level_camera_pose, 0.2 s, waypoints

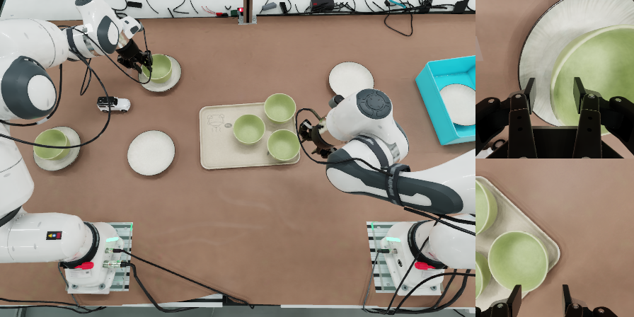R 207 847 328, -13 98 14, 69 19 -70, 46. L -405 982 722, 19 98 -1, 98 -19 -1, 45. Camera 1038, -2 95 32, 100 2 0
R552712332487598514569519430046 L399746430519598499598481499045

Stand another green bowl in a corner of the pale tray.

R551711332486598514569520430045 L398745431519598499598481499045
